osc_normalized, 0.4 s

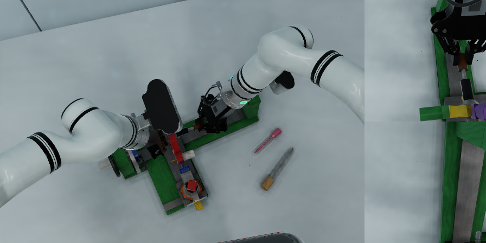R 362 -65 82, -5 44 -90, -99 -13 -1, 13. L 349 34 102, 8 -30 -95, -99 -11 -5, 21. Camera 112 49 1063, 26 -7 -96, -26 -97 0

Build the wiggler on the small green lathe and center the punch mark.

[-0.007, 0.056, 0.010, 0.000, 0.000, 0.000, 1.00, 0.000, 0.000, 0.000, 0.003, -0.003, -0.003, 1.00]
